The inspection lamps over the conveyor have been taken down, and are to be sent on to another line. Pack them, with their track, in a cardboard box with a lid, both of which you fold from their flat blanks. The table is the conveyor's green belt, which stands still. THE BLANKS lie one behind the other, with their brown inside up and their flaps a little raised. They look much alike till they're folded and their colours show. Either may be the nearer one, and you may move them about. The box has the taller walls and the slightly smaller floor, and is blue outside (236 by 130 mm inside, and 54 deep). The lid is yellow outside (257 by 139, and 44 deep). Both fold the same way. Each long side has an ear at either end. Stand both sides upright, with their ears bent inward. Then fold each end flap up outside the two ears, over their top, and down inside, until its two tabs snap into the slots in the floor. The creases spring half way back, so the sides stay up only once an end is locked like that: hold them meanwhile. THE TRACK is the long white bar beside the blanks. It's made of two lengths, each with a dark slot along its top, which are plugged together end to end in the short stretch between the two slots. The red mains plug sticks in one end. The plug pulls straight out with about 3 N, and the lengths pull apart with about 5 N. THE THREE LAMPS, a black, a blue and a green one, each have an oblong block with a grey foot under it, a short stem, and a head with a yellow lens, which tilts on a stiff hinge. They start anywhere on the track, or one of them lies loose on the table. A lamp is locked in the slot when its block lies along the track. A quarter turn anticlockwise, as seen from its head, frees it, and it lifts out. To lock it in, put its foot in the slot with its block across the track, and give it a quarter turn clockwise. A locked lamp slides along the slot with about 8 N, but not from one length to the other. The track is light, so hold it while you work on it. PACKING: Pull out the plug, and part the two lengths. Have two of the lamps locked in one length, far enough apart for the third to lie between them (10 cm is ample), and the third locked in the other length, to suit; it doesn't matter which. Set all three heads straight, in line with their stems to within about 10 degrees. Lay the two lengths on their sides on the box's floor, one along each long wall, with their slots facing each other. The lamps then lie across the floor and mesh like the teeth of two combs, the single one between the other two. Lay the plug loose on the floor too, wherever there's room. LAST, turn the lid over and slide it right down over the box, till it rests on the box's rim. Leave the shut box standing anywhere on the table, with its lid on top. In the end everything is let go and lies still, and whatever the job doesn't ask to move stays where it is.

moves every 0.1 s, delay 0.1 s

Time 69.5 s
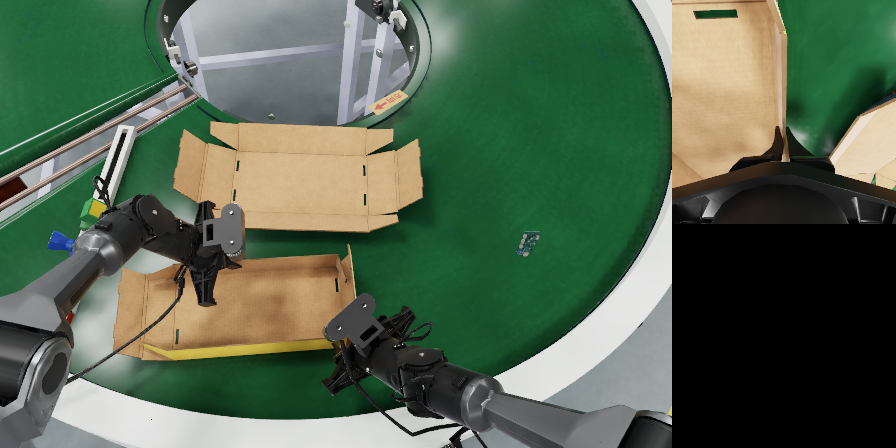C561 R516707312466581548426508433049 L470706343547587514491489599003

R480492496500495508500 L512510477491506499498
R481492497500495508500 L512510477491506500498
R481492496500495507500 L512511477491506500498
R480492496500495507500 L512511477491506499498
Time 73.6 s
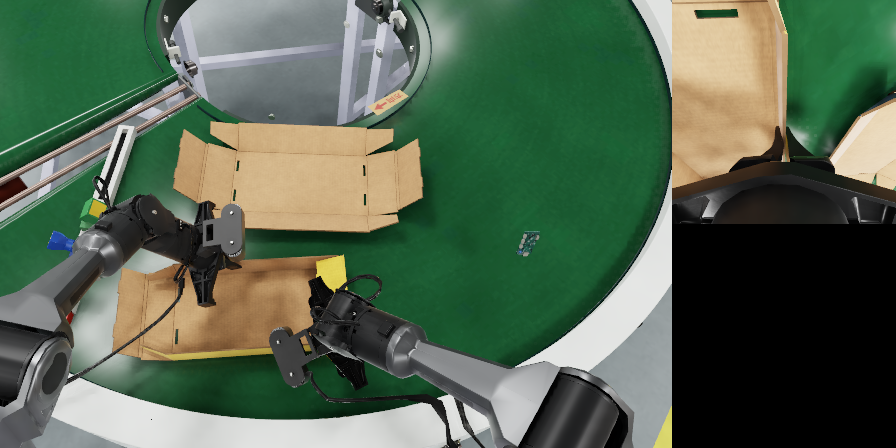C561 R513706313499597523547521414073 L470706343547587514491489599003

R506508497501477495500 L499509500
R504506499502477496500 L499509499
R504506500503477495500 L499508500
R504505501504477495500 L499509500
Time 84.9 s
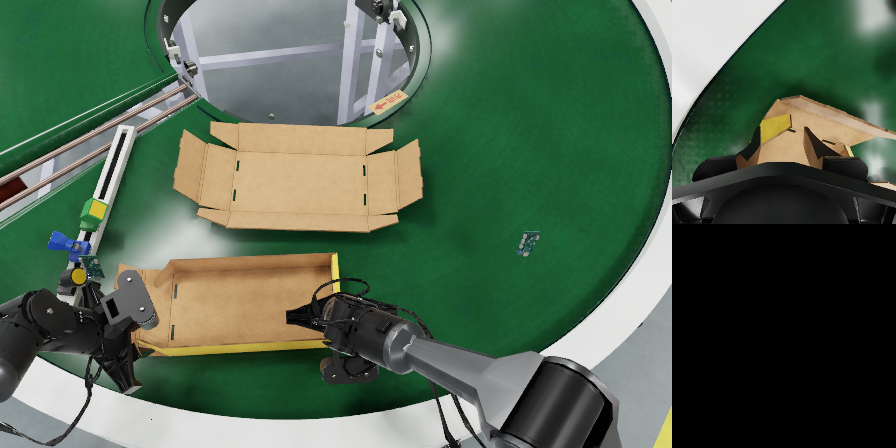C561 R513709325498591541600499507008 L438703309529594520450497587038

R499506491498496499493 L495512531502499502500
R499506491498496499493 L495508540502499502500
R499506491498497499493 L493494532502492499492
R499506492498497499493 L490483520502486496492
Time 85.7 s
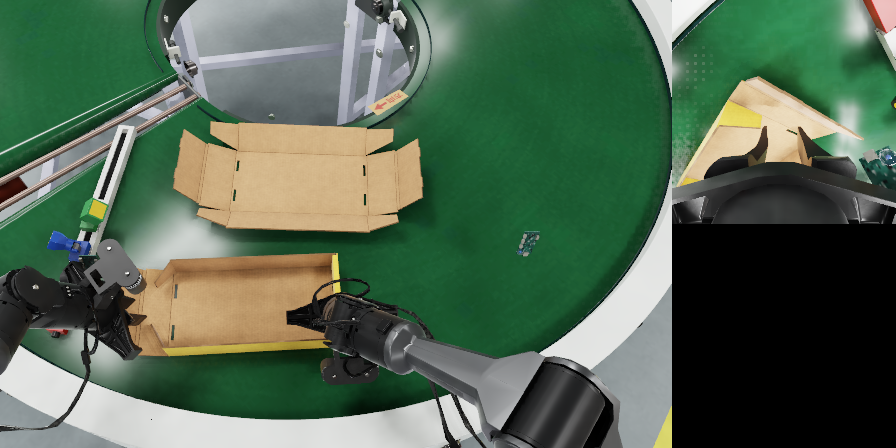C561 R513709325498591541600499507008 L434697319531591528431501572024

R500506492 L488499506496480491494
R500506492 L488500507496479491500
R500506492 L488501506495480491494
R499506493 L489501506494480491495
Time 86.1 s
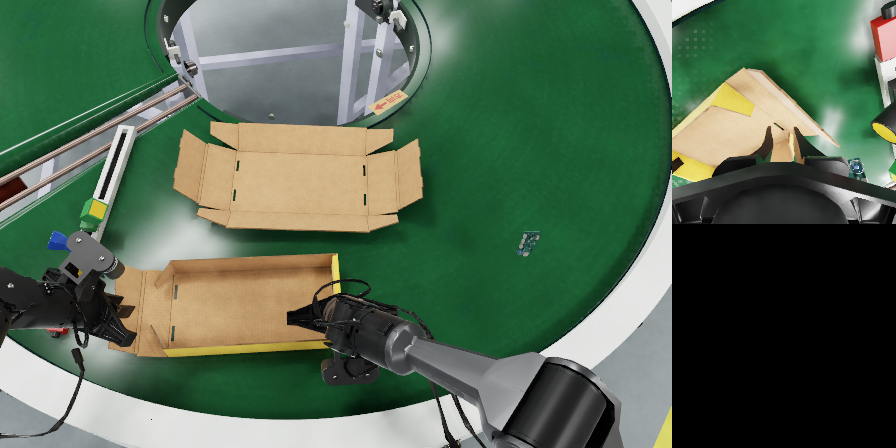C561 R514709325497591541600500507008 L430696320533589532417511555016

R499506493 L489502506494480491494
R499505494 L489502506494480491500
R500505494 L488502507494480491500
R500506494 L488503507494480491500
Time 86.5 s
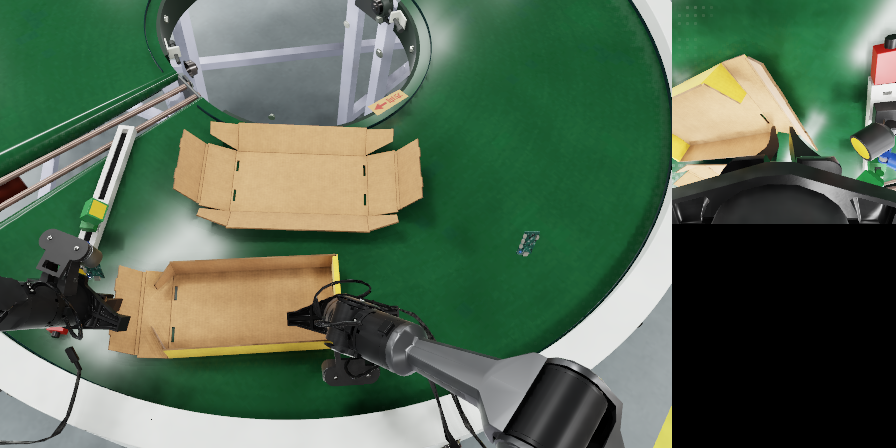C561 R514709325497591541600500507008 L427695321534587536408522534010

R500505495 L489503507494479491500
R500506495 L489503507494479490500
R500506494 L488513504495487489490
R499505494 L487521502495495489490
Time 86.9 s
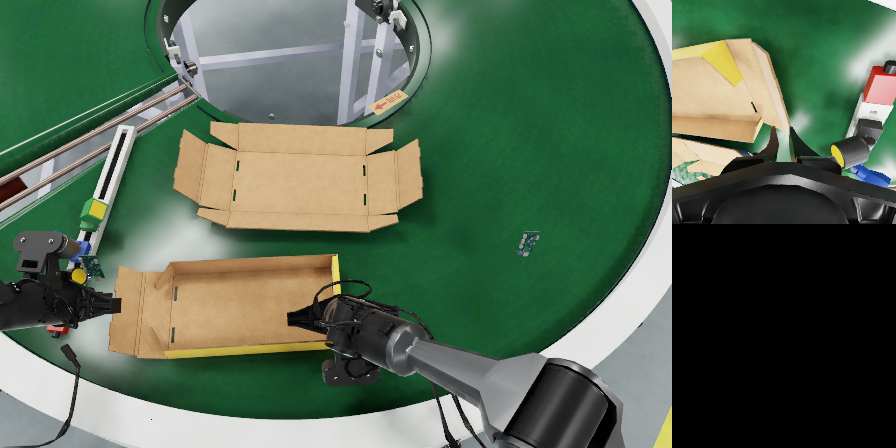C561 R514709325497591541600500507008 L423695322535585540406533512000

R499506494 L490525499496501490500
R500505495 L498524497496503491500
R500505495 L504522496496504492500
R500506495 L508519495496504493500
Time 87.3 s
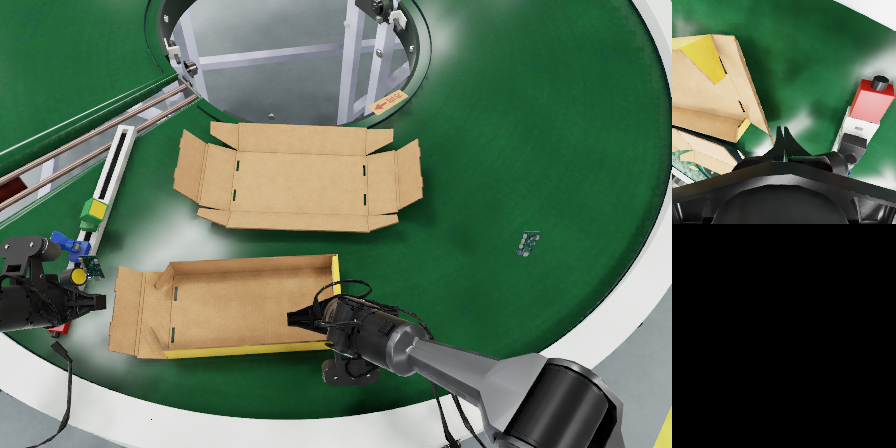C561 R514709325497591540600500507008 L420700323542582539409541511000

R499506495 L509517494496504493500
R499505495 L509515493496504494500
R500505495 L509515493496504494500
R500506495 L509515493496503494500
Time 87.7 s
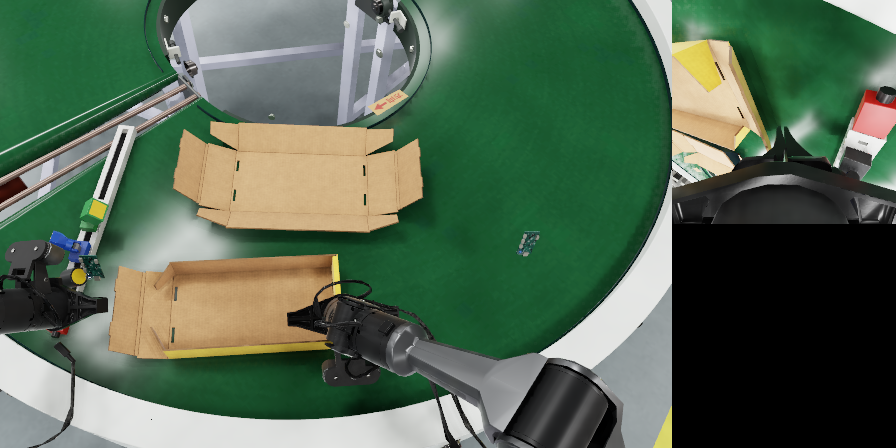C561 R514709325497591540600500507008 L421704323546581537411544512000

R499505495 L509514493496503493500
R499505494 L508511493497503494500
R499506495 L508508493497503496500
R500506495 L508506493497503496500
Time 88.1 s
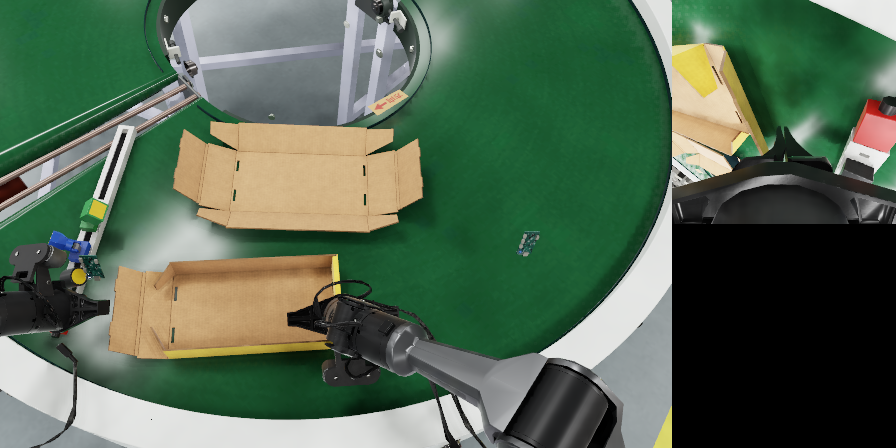C561 R514709325497591540600500507008 L421706323548580537412547513000

R500505495 L508505493497502496500
R500506495 L508505493497502496500
R499506495 L508505493496503496500
R499505495 L507505493497503497500
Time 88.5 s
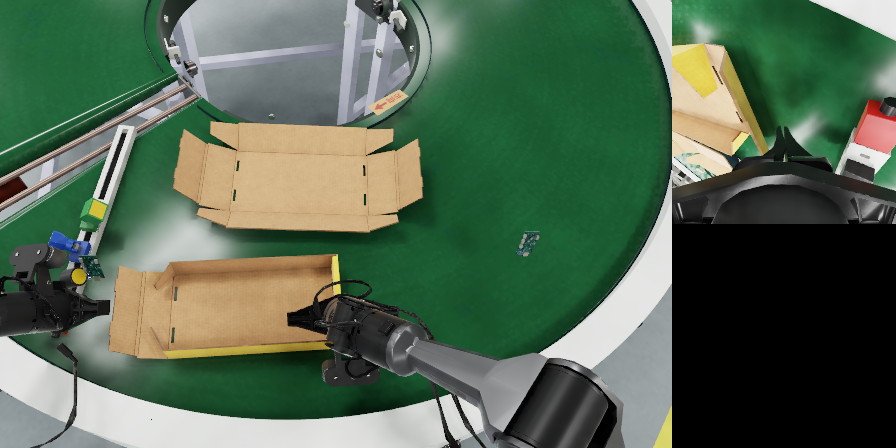C561 R514709325497591540600500507008 L421706322548580536413547513000

R499505495 L508505493497503497500
R500505495 L507505493497503497500
R500505495 L507505493497502497500
R499506495 L507505493497502497500
R499506494 L507505493497503497500
R499505495 L507505493497503497500
R500506495 L507505493497502497500
R500506495 L507505493497503497500
R500505495 L507505493497503497500
R500505495 L507505493497503497500
R499506495 L507505493497503497500
R499506494 L507505493497503497500
R499505495 L507504494497502497500
R500505495 L505503495498501498500
R500505495 L503502497
R499505495 L502502498
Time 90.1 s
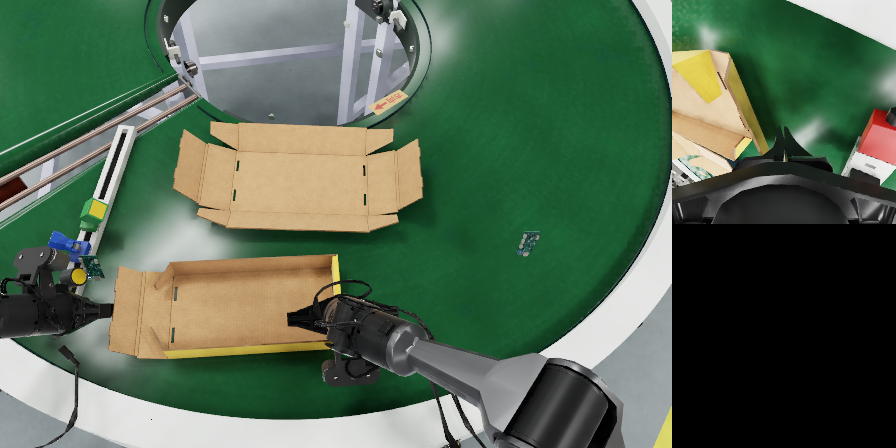C561 R514709325497591540600500507008 L422707321550579535414549513000

R499506495 L501501498
R500506495 L501501499
R499505495 L508502499
R499505495 L514503500499500500500
R498505495 L521505499
R498505495 L524505500498499500500
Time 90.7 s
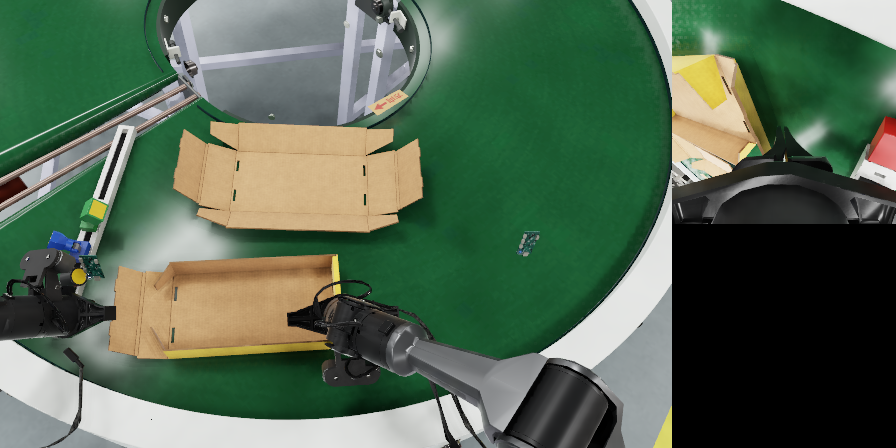C561 R514709325497591540600500507008 L426708321551579533414550513000

R497505496499499500493 L527499500497501495500
R495504496499498501493 L529493500496502491500
R493504496499498502493 L532490499496504488500
R490503496499497503493 L535489499496505486500
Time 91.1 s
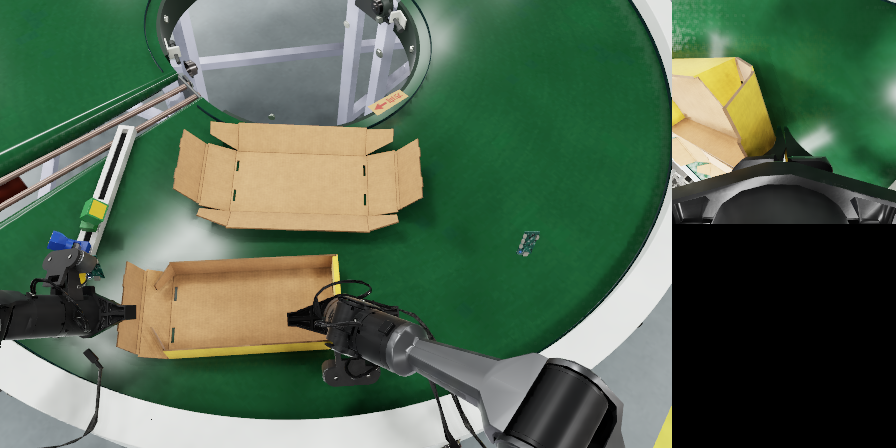C561 R514709325497591540600500507008 L434708320556577529418555513000

R489503497500497503493 L535489499498505489500
R487502497500497504493 L535489500499504491500
R491503496500497502493 L520485500500503492514
R496504496499498501493 L507481500500502492511
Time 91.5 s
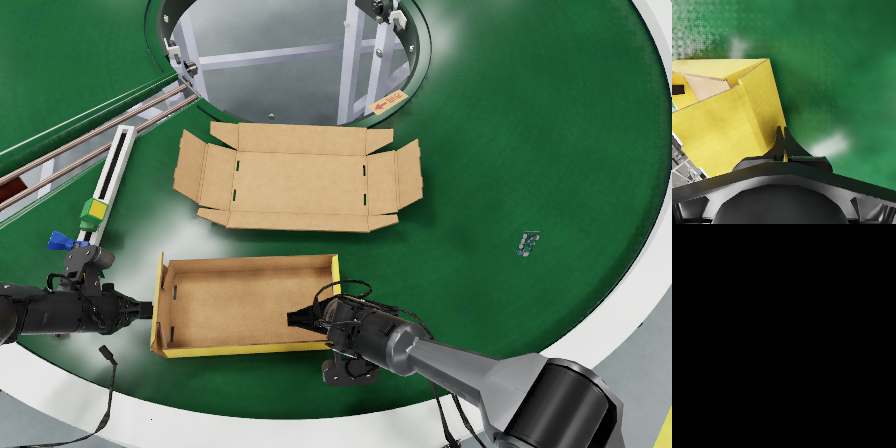C561 R514709325497591540600500507008 L442706321563573527423562514004

R496504496 L500480499500502493519
R496504496499499500493 L499480499500502495512
R495504496 L502483498500501498517
R495504496499498501493 L505485498500501499512
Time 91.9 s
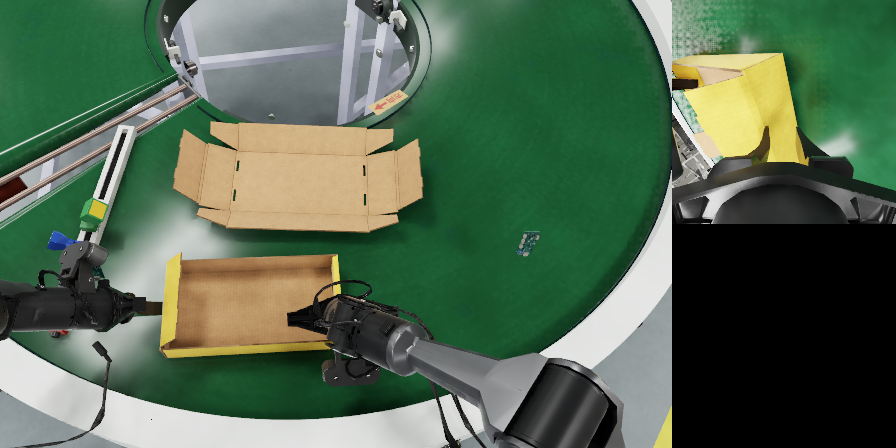C561 R514709325497591540600500507008 L441702321566570526425565514029

R493504496 L512491498500500501512
R492504496499498502493 L518495499500500503507
R492504496 L516498500500500503500
R492503497500498502493 L513502500500498506500
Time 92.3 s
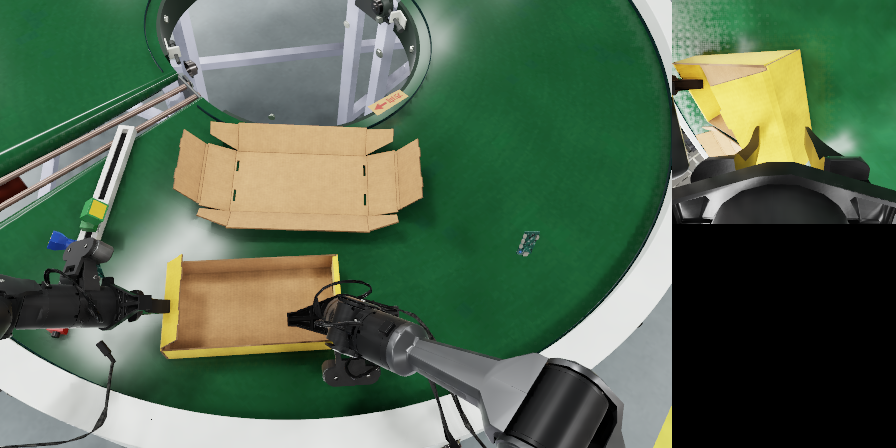C561 R514709325497591540600500507008 L444700321564572526424563515040

R491503497500497502493 L512505500499497508500
R490503497500497503493 L511506500499497509500
R490503496500498503493 L507505500500498506500
R490503496500498503493 L502505503501496511500
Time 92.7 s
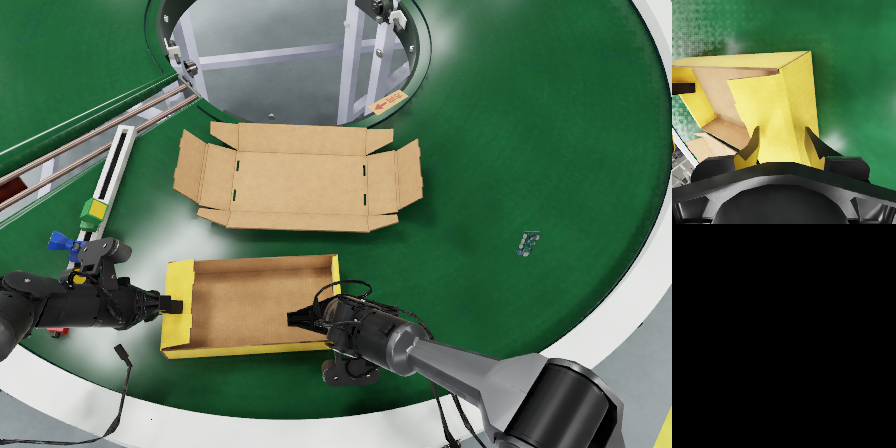C561 R514709325497591540600500507008 L447702321558577527419557512040

R490503497500498503493 L500506505501494517500
R490503497500497502493 L499507508502491521500
R490503496500497502493 L498506511503490522500
R490503496500497503493 L497502511504493515500
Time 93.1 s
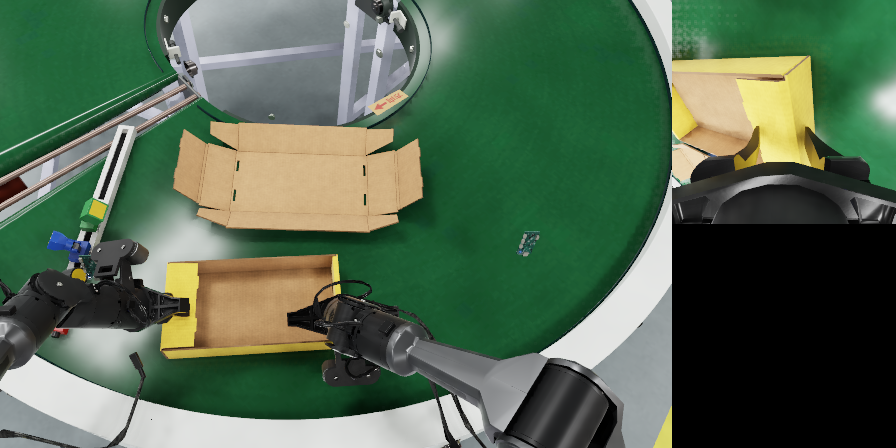C561 R514709325497591540600500507008 L449704320541587527409541506040

R490503496500498503493 L496498511505495509500
R490503496499498503493 L496496512506498505500
R491503497499498502493 L496495513506499503500
R491503497500498502493 L496495513507499503500
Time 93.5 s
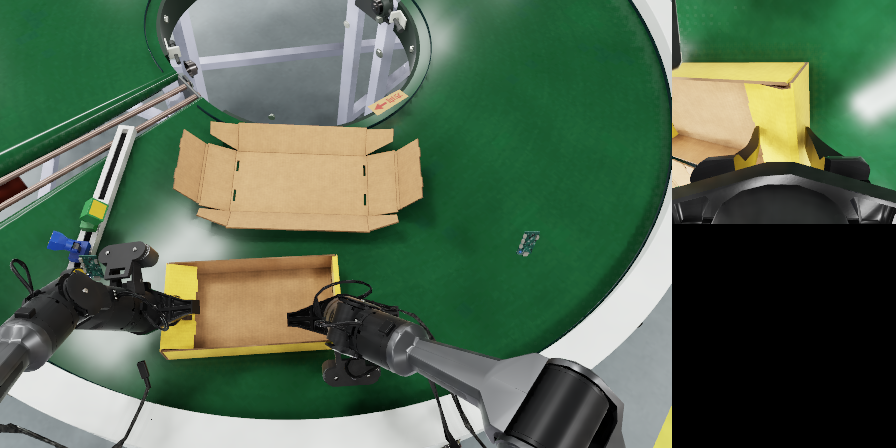C561 R514709325497591540600500508008 L449705320536590526407537503041

R491503497500498502493 L497495513507499503500
R491503497500498502493 L496495513507499503500
R491503497500498502493 L496495513507499503500
R491503496500498502493 L497495513507499503500
R491503497500498502493 L497495513507499503500
R491503497499498502493 L496495513507499503500
R491503496499498502493 L496495513506499503500
R491503497500498503493 L496495513506499503500
R491503497500498502493 L497495513507499503500
R491503497500498502493 L497495513507499503500
R491503497500498503493 L496495513507499503500
R491503497500498502493 L497495513506499503500
R491503497500498502493 L497495513507499503500
R491503496499498502493 L496495513507499503500
R491503497500498502493 L496495513507499503500
R491503497500498502493 L497495513507499503500
R491503497500498502493 L497495513507499503500
R491503497500498502493 L496495513506499503500
R491503497500498502493 L496495513507499503500
R491503497499498502493 L497495513507499503500
R491503497500498502493 L497495513507499503500
R492503496 L496490521511497509495
R493504496 L495486529516494515495
R495504496499498501493 L499487530516492518494
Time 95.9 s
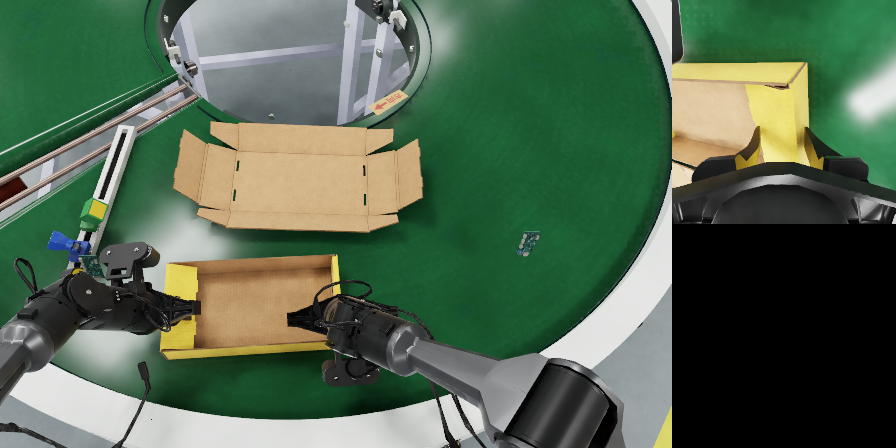C561 R513709325497591540600500507008 L448706320530592527405530503037

R496504496 L503487530515492517500
R498505496499499499493 L503491527513493517494
R501506495498499498493 L504495526512495516495
R502506495 L504500524511498511495
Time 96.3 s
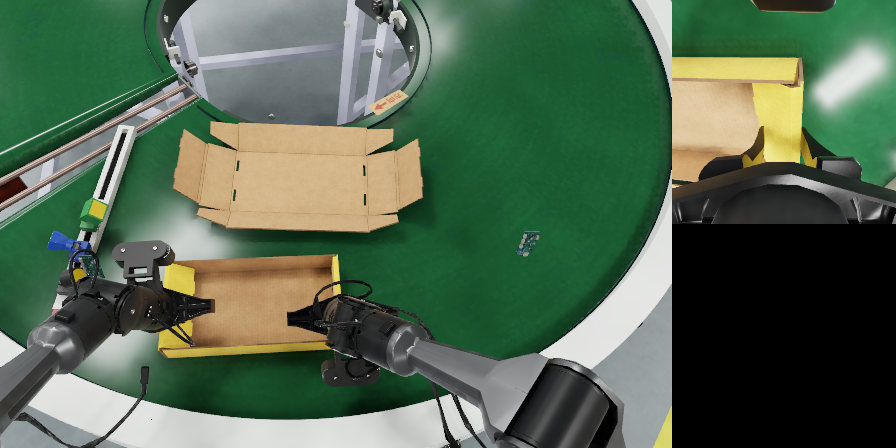C561 R513709325496591540600501507008 L447706322506595531400508494030

R501506496 L504503521510500506500
R501506496 L505502519509502502500
R500506495 L506498518509504500500
R500506495 L506495516508505500500
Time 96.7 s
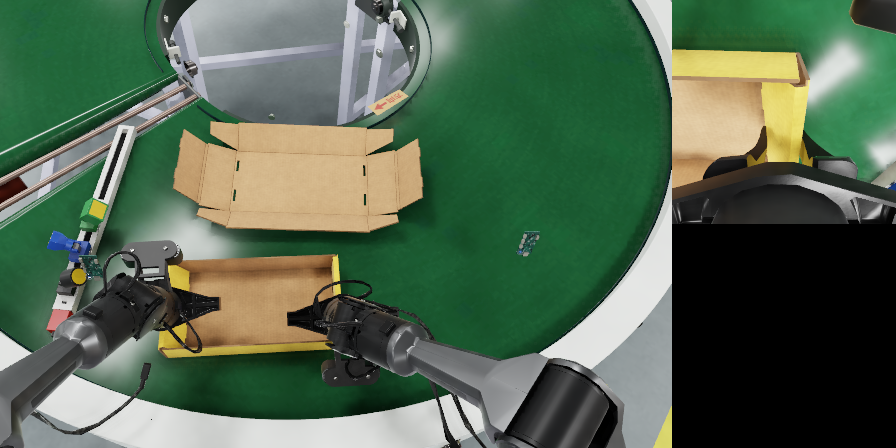C561 R513709325496591540600501507008 L446709323499595533400502491027

R500506495 L506494515508505500500
R500505495 L506495514508505500500
R500505495 L506495514508505500473
R500506495 L506495514508505499473
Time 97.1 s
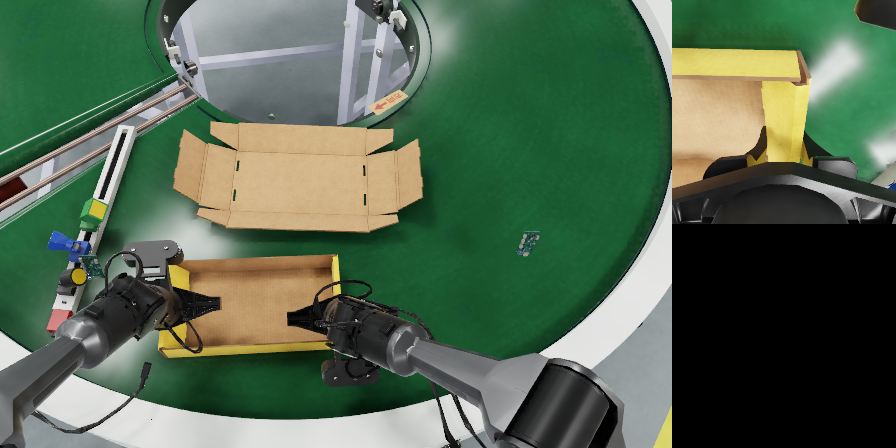C561 R514709325497592540600501507008 L446709323498594533400500491013

R499506495 L508494514508504498488
R499505496 L510494515508504498491
R499505496 L510494515508504498491
R499506496 L511494514508505498491
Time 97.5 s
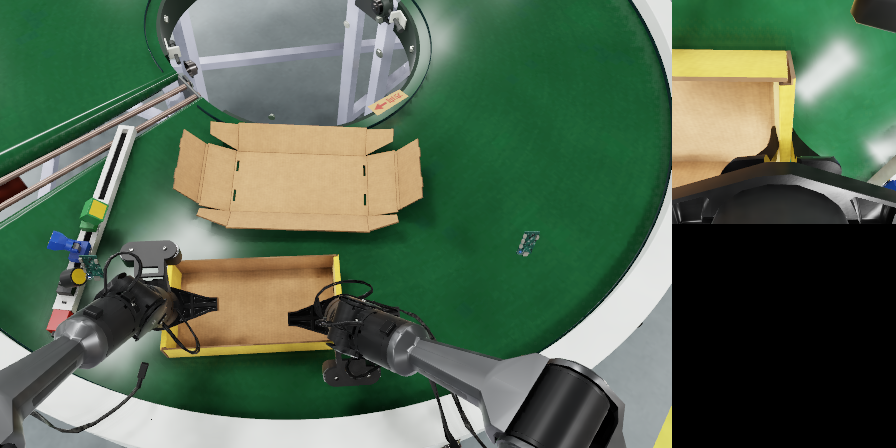C561 R514709325497592540600501507008 L445709323497594533400499492010

R499506496 L512494514507504501491
R499505495 L512495513507504504491
R499505495 L513495513506504506491
R499506496 L513495512506504507491
R499506496 L513495512506505505491
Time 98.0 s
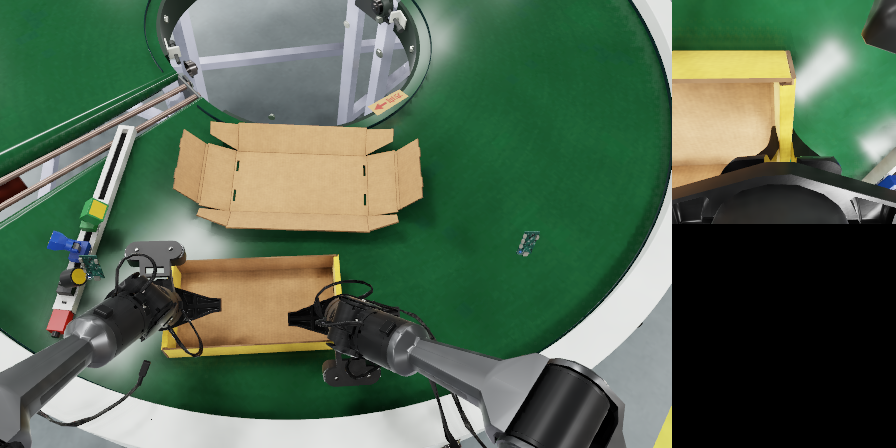C561 R514709325497592540600501507008 L445709323489594532401492490009

R499505496 L514495513506506502492
R499505495 L513494514507507493492
R499506495 L512493515509507486492
R499506496 L511491517510508487518
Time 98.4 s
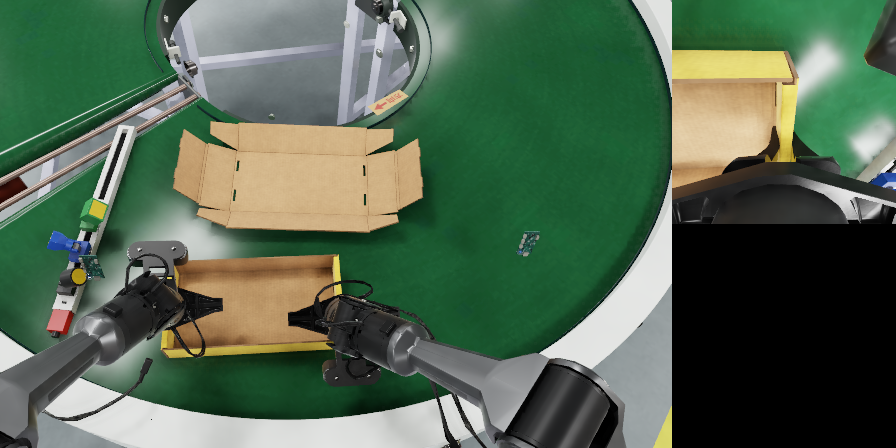C561 R514709325497592540600500507008 L445709323491595531401494489009

R499505496 L510488518510508491518
R499506496 L507487519510506495513
R499506495 L505486518510505497500
R499505495 L505487517510504498500
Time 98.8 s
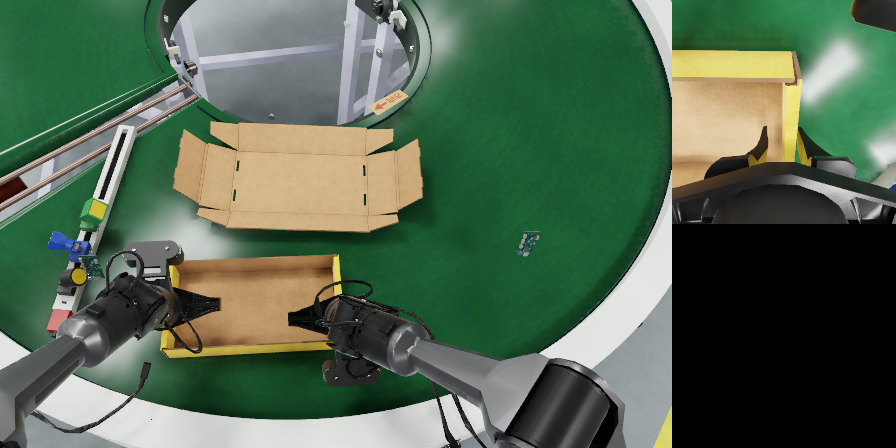C561 R514709325497592540600500507008 L446709323498595532400501492026

R499505496 L506487517510504498500
R499506496 L506488517510504498500
R499506496 L506488517510504498500
R499506495 L506489517509504498500
R499505495 L506489517509504498500
R499505496 L506489516509504498500
R499506496 L506488517510504498500
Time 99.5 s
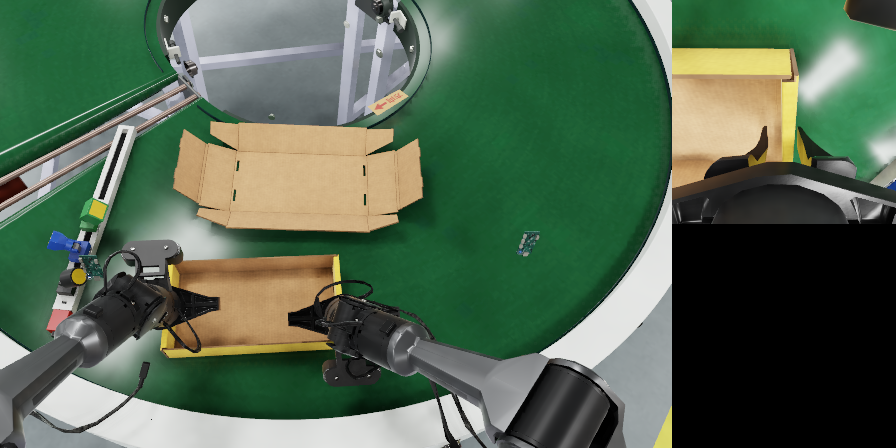C561 R514709325497592540600500507008 L446709324498595533400501493026

R499505496 L506488517510504498500
R499506495 L506488517510504498500
R499506495 L506489516509503498500
R499506495 L506489516509503498500
R499505496 L506489516509504498500
R499505496 L506489516509504498500
R499506496 L506489516509504498500
R499506496 L505489516509503498500
R499505495 L505489517509503499500
R499505495 L505489517510504499500
R499506496 L505489516509504498500
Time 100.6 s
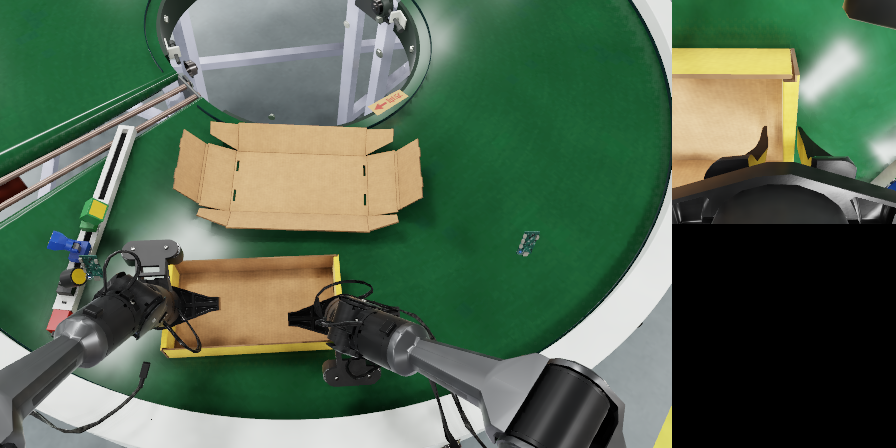C561 R514709325497592540600500507008 L446709324498594533400501492026

R499506496 L506489516509504498500
R499505496 L506489516509504498500
R499505496 L506489516509503498500
R499505496 L506489516509503499500
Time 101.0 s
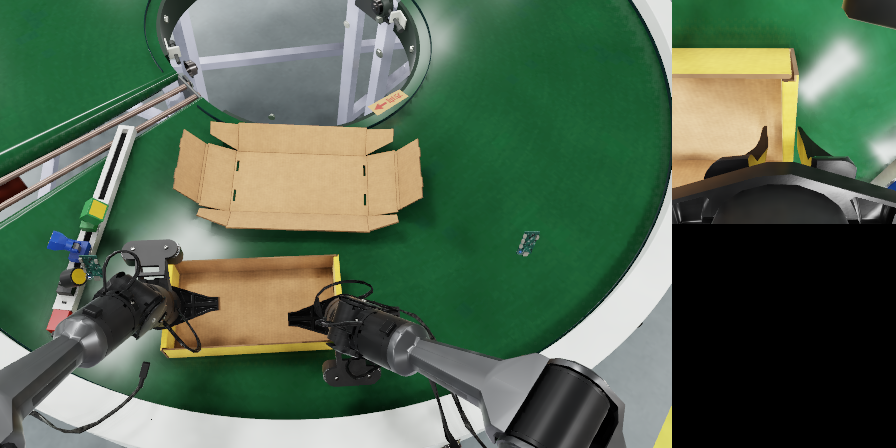C561 R514709325497592540600500507008 L446709324499595533400501493026

R499505495 L505489516510504499500
R496496500501498500523 L505489516509504498474
R494487505504497501523 L505490516509504499474
R494488505504498501516 L506490516509504499489
R494489506504498502500 L506490516509504498492
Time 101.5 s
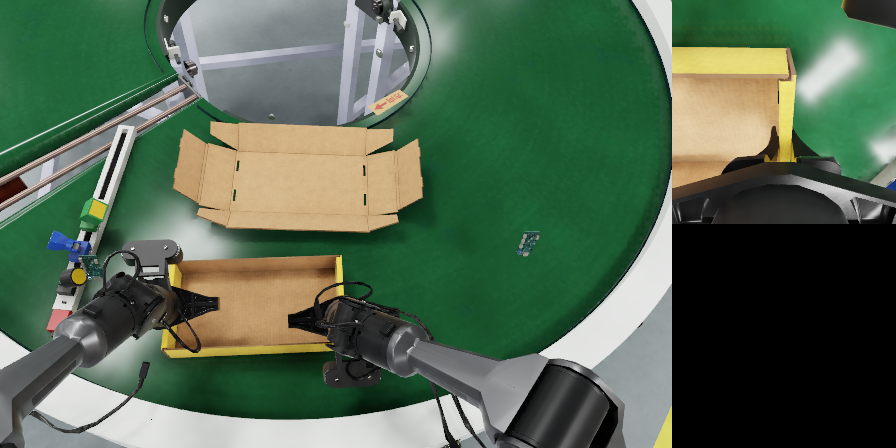C561 R514709324497592540600500507030 L446709324498594533400501493009

R494480502504498502500 L506490516509503498492
R494471498504498502500 L506490516509503498492
R495465495503498502500 L506490516509503498492
R494462493503498502500 L506490516509503498492
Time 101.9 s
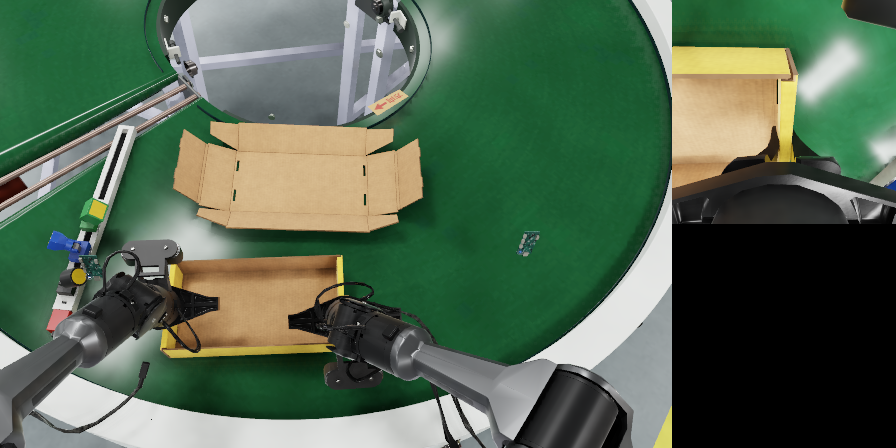C561 R514705322498591540600499508030 L446709324498594533400501493009

R494462493503499502500 L506490516509504498492
R494462493503499502500 L506490516509504498492
R494462493503499502500 L506490516509503498492
R494462493503499502500 L506490517509503498492
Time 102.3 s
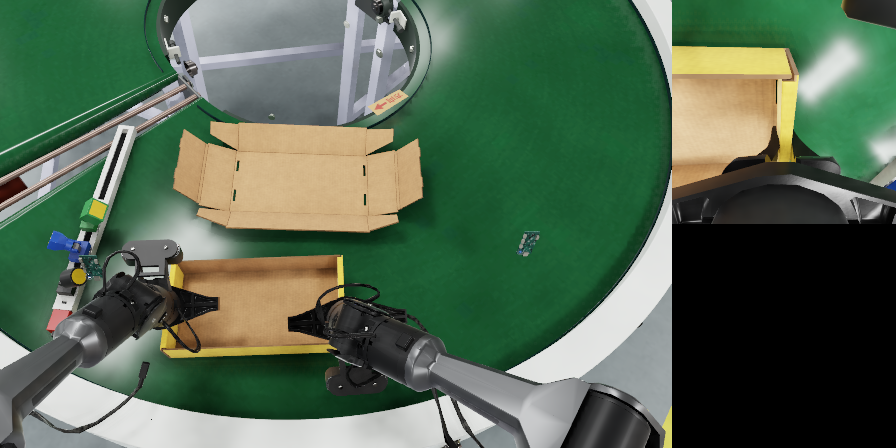C561 R514695319498591540600499508030 L446709324498594533400501493009

R498468496503498502500 L506490516509503498492
R501473500503498502500 L506490516509504498492
R510481503503505505500 L506490516509504498492
R517486506503512508500 L506490516509503498492
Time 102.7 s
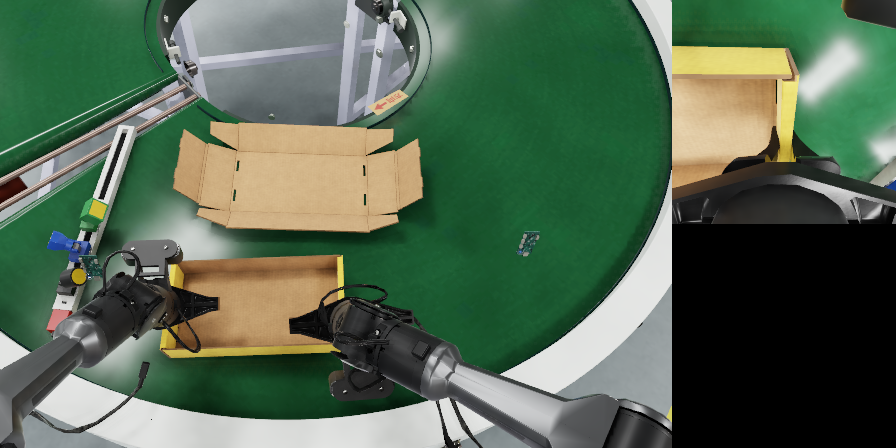C561 R516689316497591541600500508030 L446709324498594533400501493009

R524489506502518510500 L506490516509503498492
R526491506502520511500 L506490517509503498492
R525492506502520512500 L506490516509503498492
R524492506503520512500 L506490516509503498492
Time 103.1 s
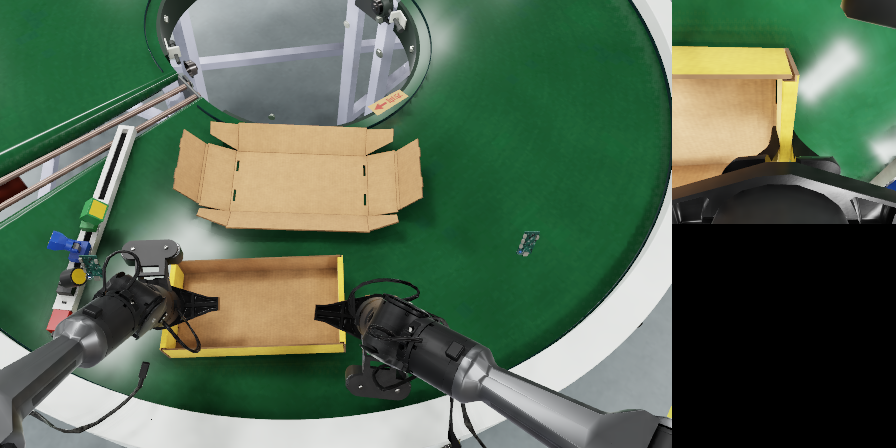C561 R527688316499592540599507486030 L446709324498594533400501493009

R513492507503527517500 L506490516509503498492
R502493507503535521500 L506490516509503498492
R495493508503539523500 L505475519511503498492
R493493508503539522500 L503461521512503498492
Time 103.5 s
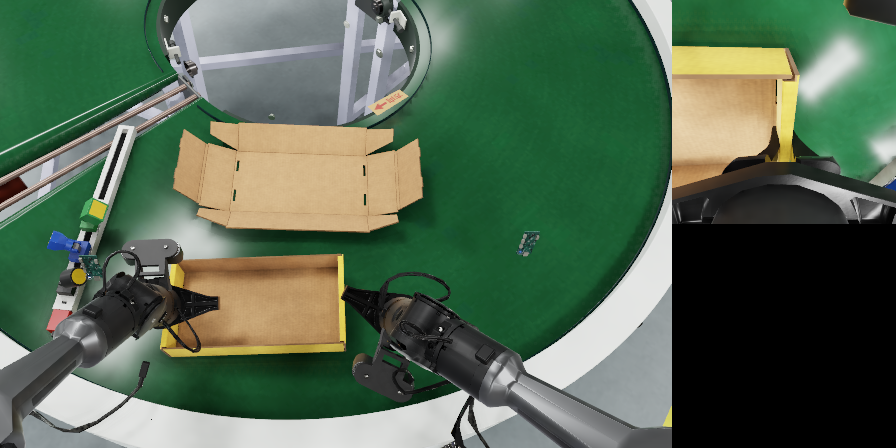C561 R532688316499592540585522452030 L446708325499594535400501494009

R493493508503531518500 L502459519510503498492
R496492513502525516500 L497456517508502499492
R500490517501521515500 L493455515506501500492
R499490517502514512500 L494464513505501500492
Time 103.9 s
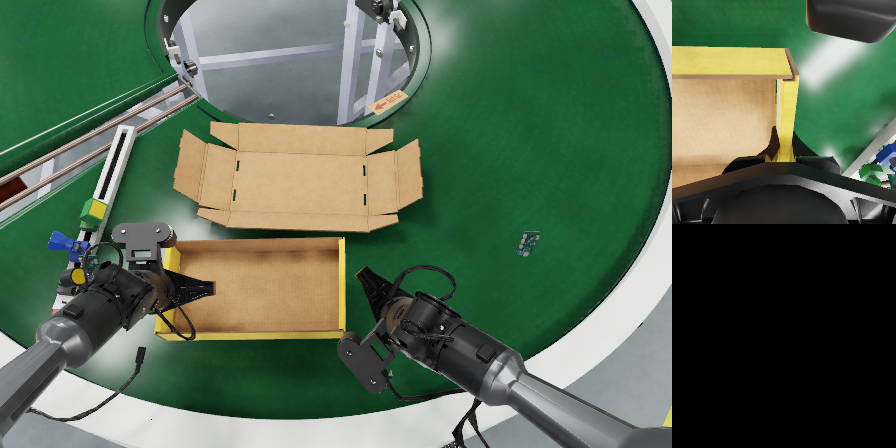C561 R533688317499592539560532427030 L445696328500592540400502495009

R498489519502514512500 L491465519505501501492
R499489521502515512500 L488465525505500501492
R497489519502513511500 L490470523505500501492
R499490520502514511500 L489474528505501501492
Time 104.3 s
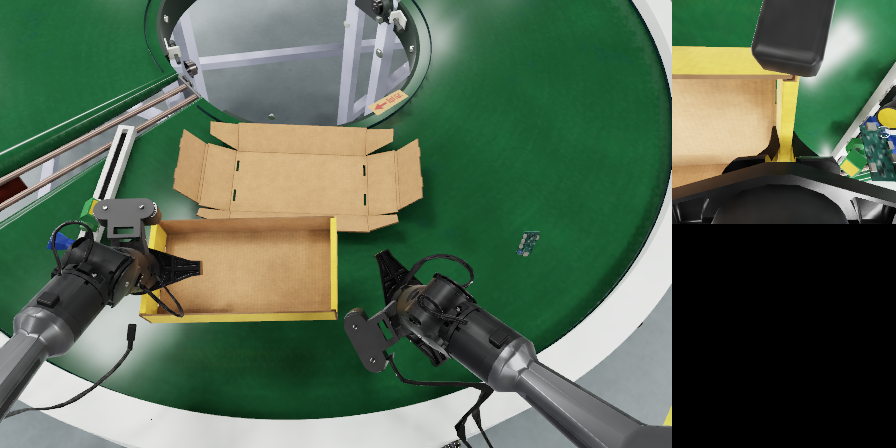C561 R535686320497593537545535418030 L441687333498591542400501493009

R501491521501516512500 L486477534504501501492
R499492519501513510500 L489481530504501501492
R500491520501514511500 L488479532505501501492
R501490521501516513500 L485477535505501501492
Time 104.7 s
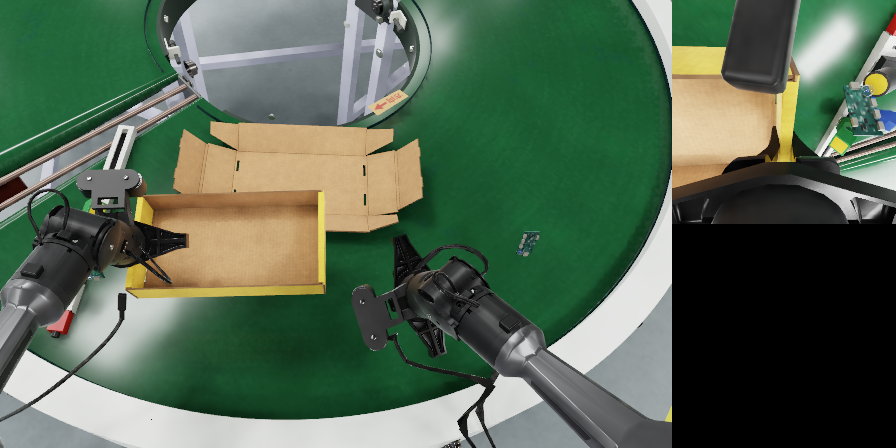C561 R537685323495593536529536411030 L436683340497591541400500493009

R500491519502514511500 L488479530505501501492
R501491520501515511500 L494484520505501500492
R502490522501517512500 L499489512505501500492
R505489525501520514500 L501490509505501500492
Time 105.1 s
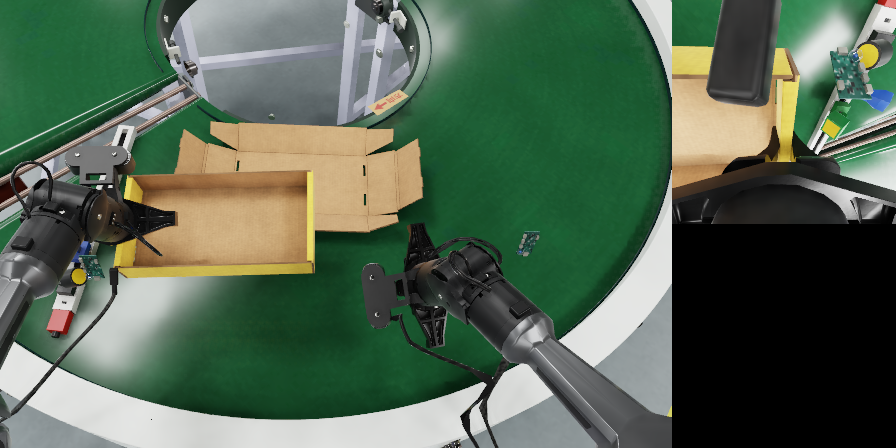C561 R539684327492594534510535407030 L433680345496591541400499493009

R506489525501522515500 L501489509506501500492
R506489525501522516500 L501489509506501500492
R506488525501522516500 L501489509506501500492
R507487526501522516500 L501489509506501500492
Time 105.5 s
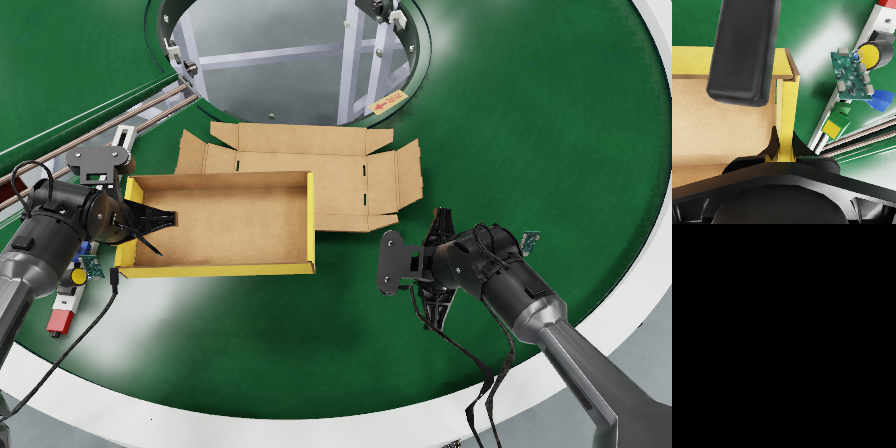C561 R543683332488594533484531406030 L433681345496591541400499493009

R507487526501522516500 L501489509506501500492
R507486526501522517500 L501489509505501499492
R507486527501522517500 L501490508505501499492
R507486527502522517500 L501493505504501500492
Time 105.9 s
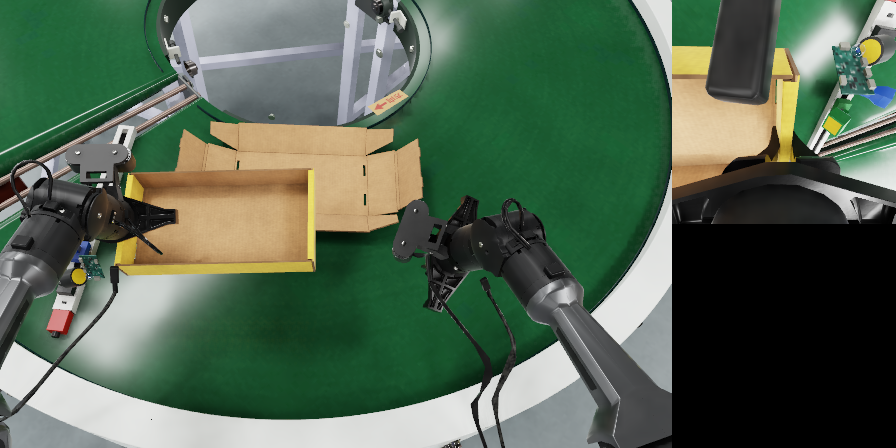C561 R547682337483593533458523412030 L433679346497590543400500494009

R507486528502522517500 L501495504
R507486529502522517500 L500495503
R507485531502522518500 L500496502
R506486531501521518500 L500496502
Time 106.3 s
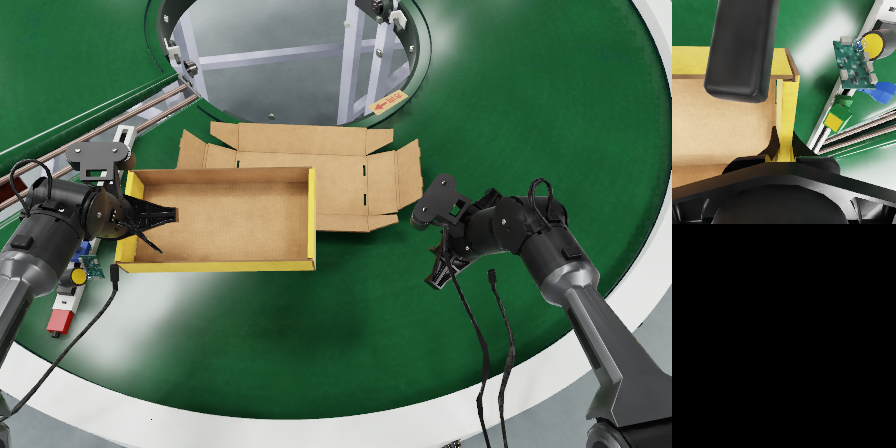C561 R551681343477591534437513424030 L433679347497590544400500494009

R505486532501521518500 L500496502
R503487533501521519500 L500496502
R502487534501521519500 L500496502
R501487535501521520500 L500496502
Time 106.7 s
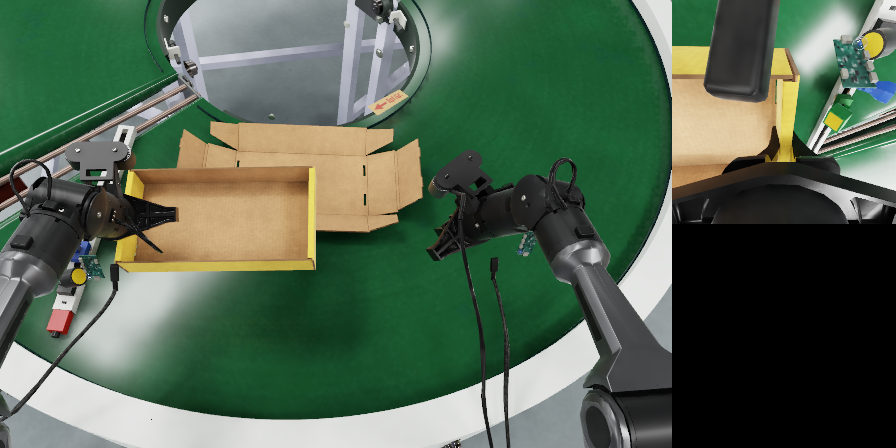C561 R553681350471589535421498439030 L433679347497590544400500494009

R500487535501520520500 L500497501
R499487535500520521500
R498487536500519521500
R498486536500519521500
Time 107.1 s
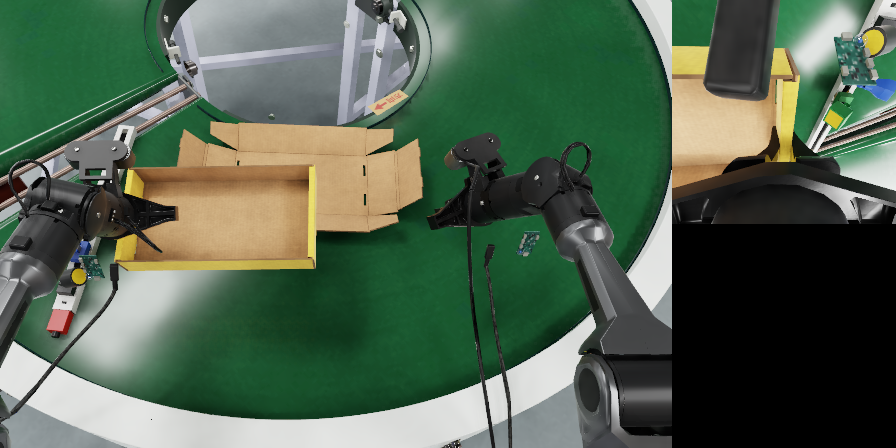C561 R553682358462586536412480457030 L433678347497589545400500494009

R498485536500519521500
R499488535499519522500 L500504497497500500493
R500490534498519522500 L501508493495499499493
R501493533497519522500 L502512489492499499492
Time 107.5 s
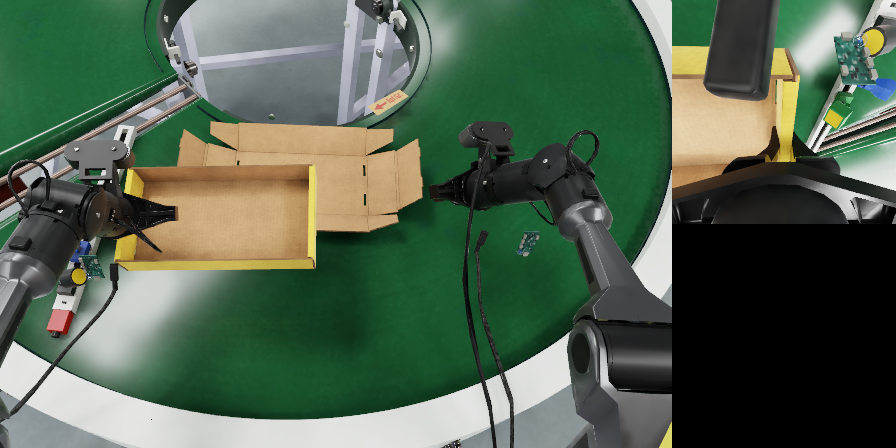C561 R554685367454581537411461476030 L433678347497589545400500494009

R501493531498518521500 L502515486490499499492
R499488525500513516500 L502514487491499499493
R496487520502510512500 L501514489492500499493
R494487516503507509500 L501514490493500500493
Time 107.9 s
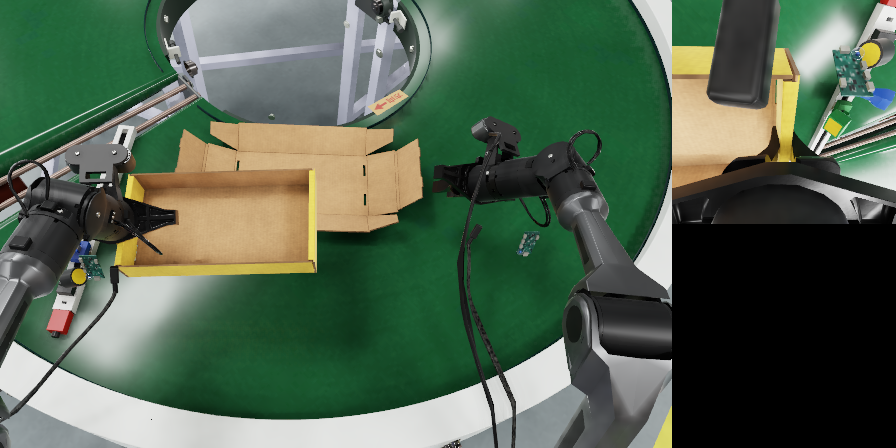C561 R554690372449578537415447493030 L434679345498591541400501493009

R493487515503506508500 L501514490493500500492
R494487514504506507500 L501514490492499500493
R494486514505506507500 L501514490492499500493
R493484515505506507500 L501514490493499500493
